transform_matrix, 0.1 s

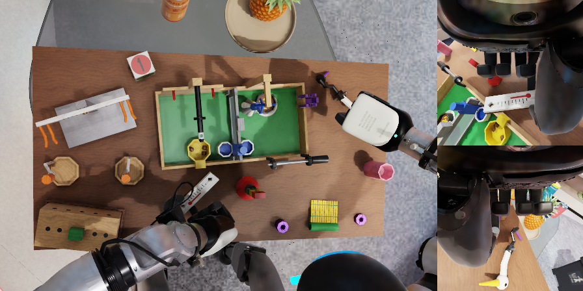R 343 -250 245, 29 -14 -95, -41 -91 0, 13, tips -30 -82 201, -27 -111 211, -11 -72 124, 12 -75 124, 33 -86 130. L 157 111 243, 37 16 -91, -60 -70 -37, 27, tips 3 80 199, 4 125 207, 10 76 122, 32 81 120, 54 87 122. Camera 314 189 1016, -4 -18 -98, 3 -98 18
right matrix: 0.863 -0.412 0.291 0.343 -0.389 -0.911 -0.136 -0.250 0.322 0.004 -0.947 0.245; gripper: 0.013; thumb: -0.030 -0.082 0.201; index: -0.027 -0.111 0.211; middle: -0.011 -0.072 0.124; ring: 0.012 -0.075 0.124; little: 0.033 -0.086 0.130
left matrix: 0.703 -0.605 0.374 0.157 -0.691 -0.705 0.159 0.111 0.167 -0.370 -0.914 0.243; gripper: 0.027; thumb: 0.003 0.080 0.199; index: 0.004 0.125 0.207; middle: 0.010 0.076 0.122; ring: 0.032 0.081 0.120; little: 0.054 0.087 0.122

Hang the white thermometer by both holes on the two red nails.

right matrix: 0.863 -0.412 0.291 0.344 -0.389 -0.911 -0.136 -0.250 0.321 0.004 -0.947 0.245; gripper: 0.000
left matrix: 0.597 -0.638 0.486 0.178 -0.791 -0.567 0.228 0.132 0.130 -0.520 -0.844 0.252; gripper: 0.000; thumb: 0.003 0.079 0.199
